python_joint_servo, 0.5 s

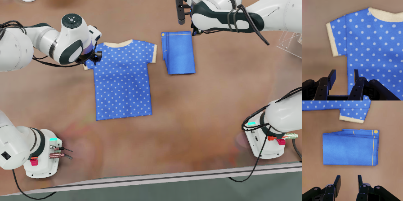R joints 2 4 33 -125 -2 128 -54, 439 -223 211, 0 0 -100, 100 2 0, 38. L joints -53 4 16 -146 2 146 -41, 363 274 108, 0 6 -100, 3 -100 -6, 38. Camera -153 14 1202, 27 -2 -96, -8 -100 -1
right.servo_j([0.036, 0.076, 0.575, -2.189, -0.030, 2.239, -0.945])
right.gripper.move(0.038)
left.servo_j([-0.930, 0.067, 0.281, -2.544, 0.036, 2.555, -0.708])
left.gripper.move(0.038)

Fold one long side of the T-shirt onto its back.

right.servo_j([0.036, 0.078, 0.575, -2.186, -0.030, 2.239, -0.945])
right.gripper.move(0.039)
left.servo_j([-0.949, 0.324, 0.248, -2.513, 0.038, 2.714, -0.788])
left.gripper.move(0.039)
